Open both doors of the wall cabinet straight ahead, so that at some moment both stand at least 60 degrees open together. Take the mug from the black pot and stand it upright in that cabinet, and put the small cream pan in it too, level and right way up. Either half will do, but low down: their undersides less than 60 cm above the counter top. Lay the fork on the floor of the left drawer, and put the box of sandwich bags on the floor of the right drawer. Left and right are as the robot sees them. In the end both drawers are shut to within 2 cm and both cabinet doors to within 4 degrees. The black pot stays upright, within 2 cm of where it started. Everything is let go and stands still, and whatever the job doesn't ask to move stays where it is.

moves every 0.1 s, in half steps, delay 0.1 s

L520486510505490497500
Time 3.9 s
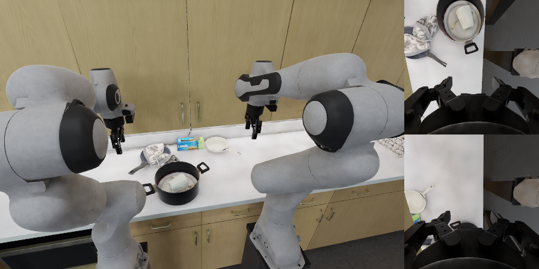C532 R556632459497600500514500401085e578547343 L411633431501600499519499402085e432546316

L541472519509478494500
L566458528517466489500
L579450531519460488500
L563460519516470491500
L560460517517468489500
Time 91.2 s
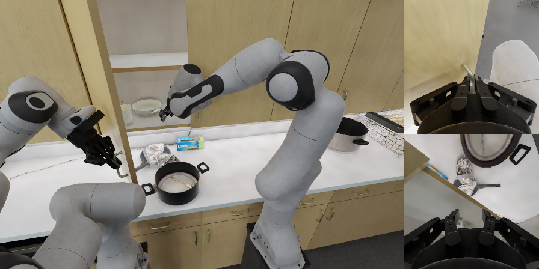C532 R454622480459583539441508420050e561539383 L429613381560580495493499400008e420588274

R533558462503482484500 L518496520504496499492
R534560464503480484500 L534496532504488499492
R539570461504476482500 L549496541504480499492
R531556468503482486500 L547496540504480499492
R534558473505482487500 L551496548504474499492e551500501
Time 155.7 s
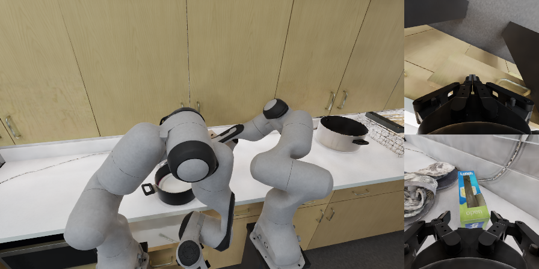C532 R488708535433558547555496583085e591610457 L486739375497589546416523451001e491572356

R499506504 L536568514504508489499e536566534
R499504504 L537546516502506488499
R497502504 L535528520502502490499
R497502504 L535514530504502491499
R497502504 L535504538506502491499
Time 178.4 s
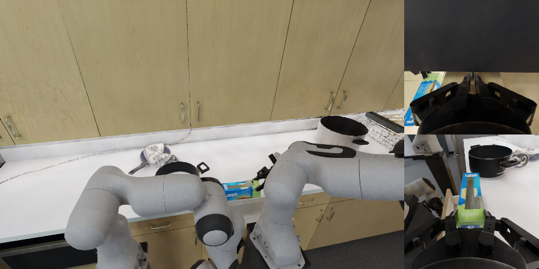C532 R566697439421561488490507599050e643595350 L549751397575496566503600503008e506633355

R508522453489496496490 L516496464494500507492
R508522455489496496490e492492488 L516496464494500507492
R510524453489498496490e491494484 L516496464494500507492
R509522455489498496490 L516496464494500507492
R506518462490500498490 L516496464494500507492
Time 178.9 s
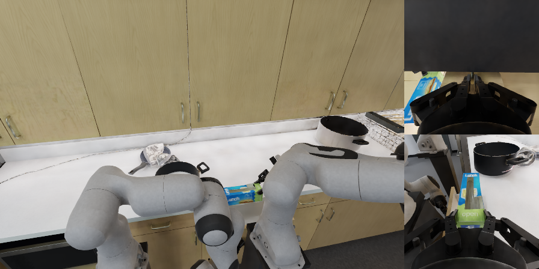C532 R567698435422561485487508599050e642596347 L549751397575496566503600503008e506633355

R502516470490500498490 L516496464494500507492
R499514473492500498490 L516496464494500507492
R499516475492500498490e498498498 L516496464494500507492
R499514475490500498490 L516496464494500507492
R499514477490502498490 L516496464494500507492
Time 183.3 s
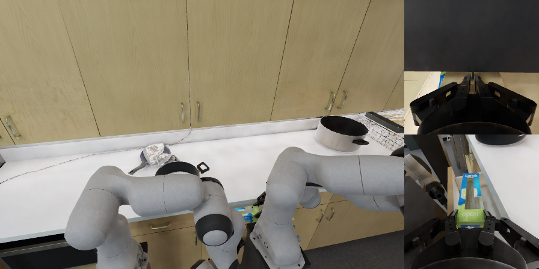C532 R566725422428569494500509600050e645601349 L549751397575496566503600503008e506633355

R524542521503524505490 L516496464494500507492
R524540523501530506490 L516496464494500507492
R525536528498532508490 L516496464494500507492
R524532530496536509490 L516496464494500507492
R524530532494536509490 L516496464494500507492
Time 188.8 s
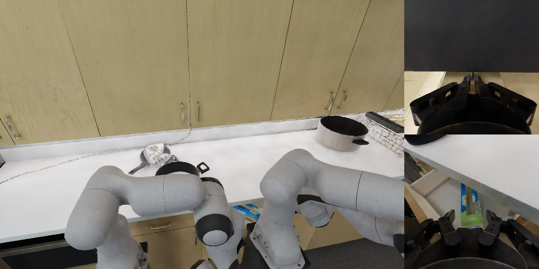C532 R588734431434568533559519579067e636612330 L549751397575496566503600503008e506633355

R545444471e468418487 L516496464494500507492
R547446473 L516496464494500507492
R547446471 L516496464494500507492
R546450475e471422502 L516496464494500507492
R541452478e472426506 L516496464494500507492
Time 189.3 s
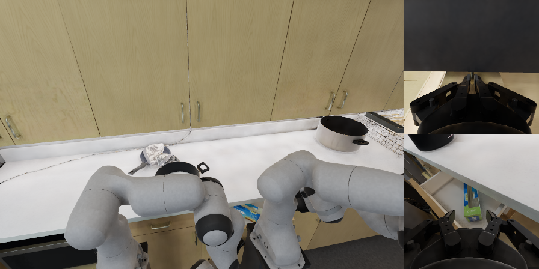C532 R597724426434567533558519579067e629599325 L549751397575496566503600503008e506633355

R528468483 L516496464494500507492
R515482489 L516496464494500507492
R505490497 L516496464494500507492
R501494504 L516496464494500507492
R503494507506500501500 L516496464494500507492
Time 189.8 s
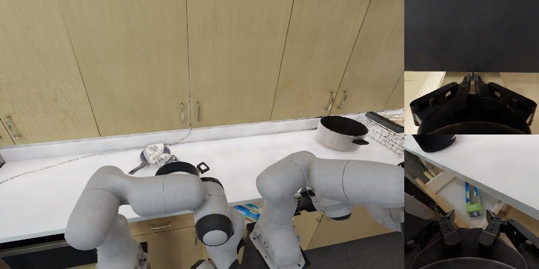C532 R601720423434568532558520579067e626591325 L549751397575496566503600503008e506633355

R505496507506500501500 L516496464494500507492
R507498506 L516496464494500507492
R507498504 L516496464494500507492
R508500502 L516496464494500507492
R506502501 L516496464494500507492
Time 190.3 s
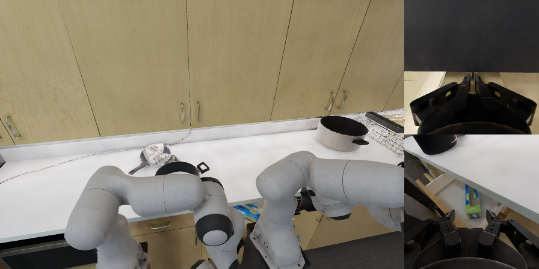C532 R601719424433566533558518580067e626591326 L549751397575496566503600503008e506633355

R506502501 L516496464494500507492
R504502501 L516496464494500507492
R504502501 L516496464494500507492
L516496464494500507492
L516496464494500507492
L516496464494500507492
L516496464494500507492
L516496464494500507492
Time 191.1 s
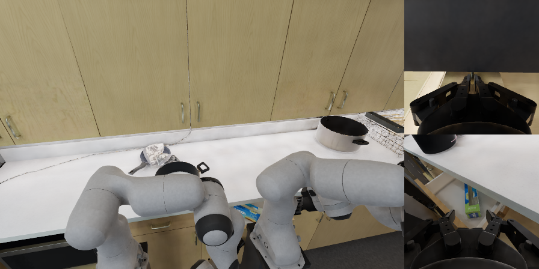C532 R601719424434567533558518579067e627590327 L549751397575496566503600503008e506633355

R499498516490488500500 L511496488494500507492
R500496531481478502500 L508498512494500507492
R497490542471470502500 L502498539494500507492
R498486547461466502500e578472635 L496496567494500507492
R499480545457466499500e566464641 L491496590494500507492
R499476535455466499500 L488496604495500505492
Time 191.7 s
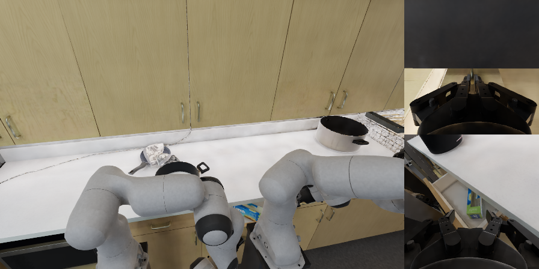C532 R600717431429568518546526585067e634589338 L549751401576496565502600504008e506633356

R501464525456468497518 L487496610493498505492
R502452519456470497518 L487496608493498505492
R503438515458472495517 L488498604493498503492
R503428513460474496505 L489498600493498503492
R505432507464480495500 L490498594495496503492
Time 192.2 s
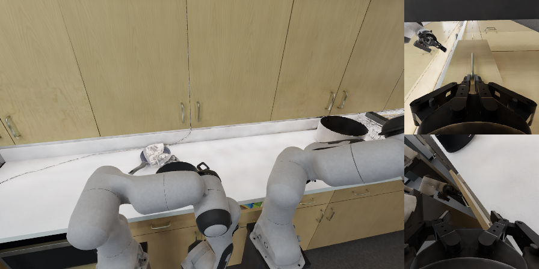C532 R598707439429569485527546585085e641582360 L545751420576498564500600503008e505633363

R508442502471486494500 L491498590
R510466492478492495500 L495498574
R511486486484498497500 L497498563
R512498484488502498500 L498498549
R510502484490504498500 L500498539
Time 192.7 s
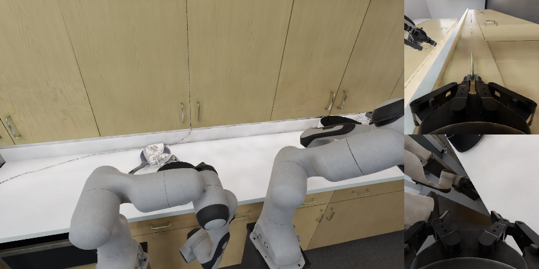C532 R598698441432567470519555581085e639576369 L542751435576499564499600502008e504634369

R509502486490506498500 L501498533
R509504488490506498500 L501498533
R508504489494504499500 L502498529
R508504491 L502498529
R505504495 L505498515496496499527
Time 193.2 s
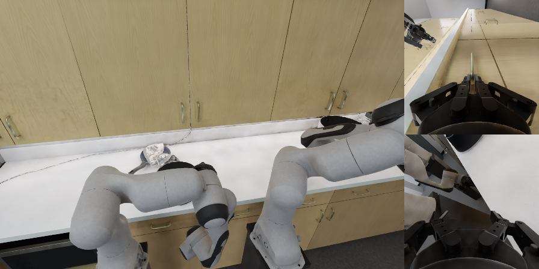C532 R598698440432567469520558579085e639576369 L542751437577499564499600503008e503634370

R503502496 L508498502496496499527
L508498502496496499527
L502502498496496499516
L491508494493496503505
L485510493493496503500
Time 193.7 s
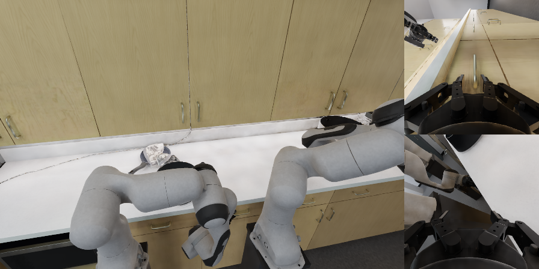C532 R599698439432566469521558579085e639576369 L545749438577497564501600504035e503634370

L466512477493496505500
L451512461493496505500
L435510439493496503500
L429504428496496501500
L436500435496496501500
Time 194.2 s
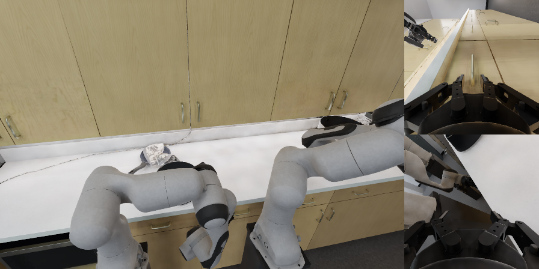C532 R599698439432567469521558579085e639576369 L541751435577498564500600503035e503634370

L443496441496494499500
L451492451496494499500
R496500501 L457490454496494497500
R496500501 L458490458496494499500
R496500501 L462490465496494499500
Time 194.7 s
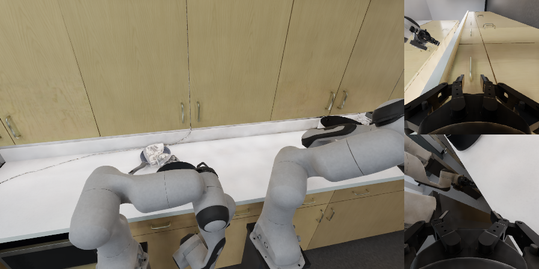C532 R599699439432567469521558579085e639576369 L535752426577499564499600502035e504635367

R496500501 L463490470496494499500e503490496
L467488473496494497500e502490498
L467488473496494497500
L465490474496492499500
L465492474498492500500
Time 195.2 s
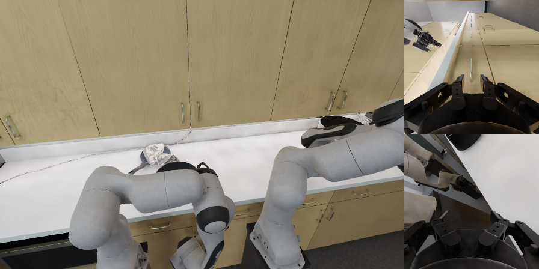C532 R599698439432567469521558579085e639576369 L533752422578499563499600502035e504635367

L467490481498492500500
L470490486498492500500
L472490488498492500500
L473490490498492500500
L473490490498492500500
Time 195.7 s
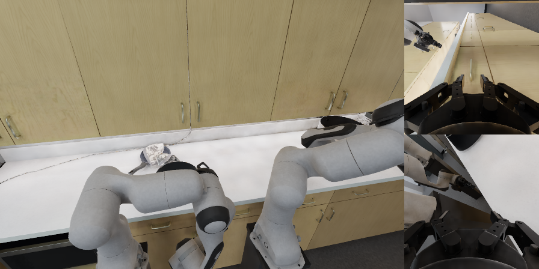C532 R599698439432567469521558579085e639576369 L531751420577499563499600502035e504635366

L480492490498494500500
L487492493
L494492499
L501492504
L503492505
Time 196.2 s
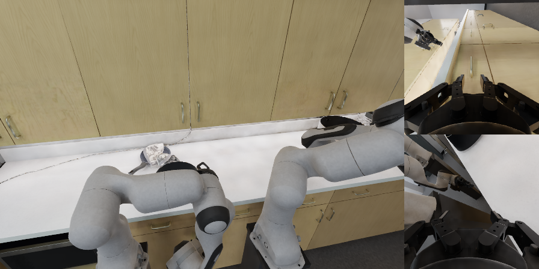C532 R599698439432567469521558579085e639577368 L528751419576499565499600502035e504635366

L505494505
L504496503
hold
hold
L498504502
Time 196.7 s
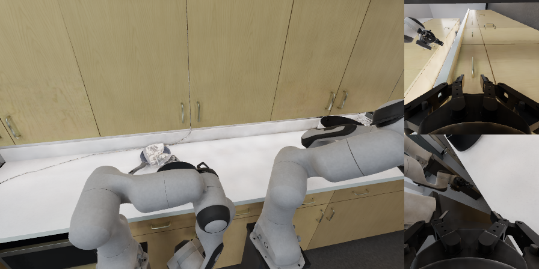C532 R599699439432567469521558579085e640577368 L529750419576499565500600502035e504634366

L498504502
L500504502
L500504502
hold
hold
hold
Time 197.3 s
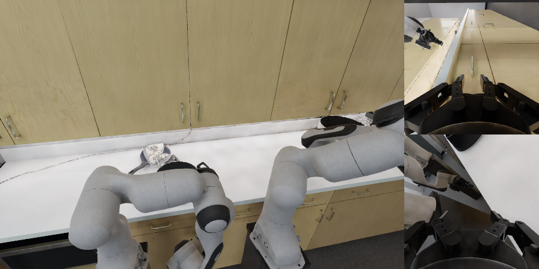C532 R599699439432567469521558579085e640577368 L528750419575500566500600501035e504634366

hold
hold
hold
hold
hold
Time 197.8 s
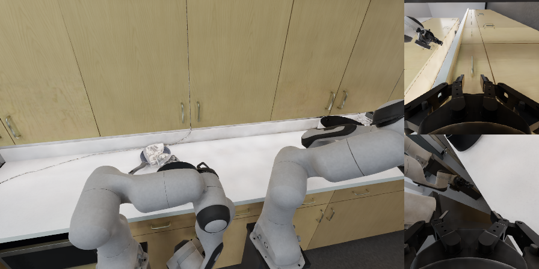C532 R599699439432567469521558579085e640577368 L528750419575500566499600501035e504634366

hold
hold
hold
hold
hold
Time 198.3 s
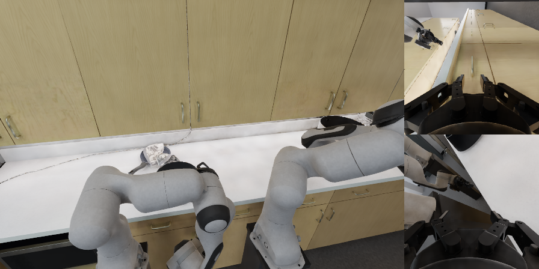C532 R599699439432567469521558579085e640577368 L528750419575500566499600501035e504634366

done
